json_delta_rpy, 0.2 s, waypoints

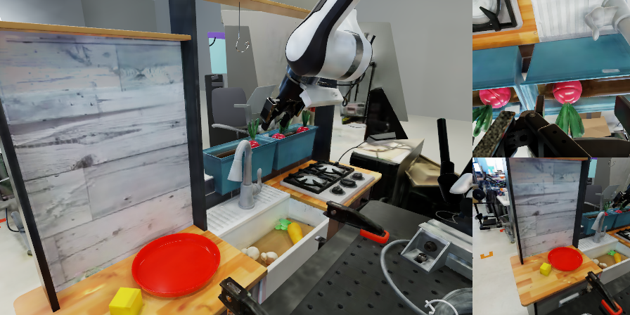R 663 -316 232, 50 -3 -87, 8 100 1, 74. Camera 167 304 416, 68 -65 -34, -69 -73 0

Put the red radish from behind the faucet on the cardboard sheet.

{"arm": {"position": {"x": 24.5, "y": -7.1, "z": -9.9}, "rotation": {"roll": -0.2, "pitch": 0.7, "yaw": 3.7}}}
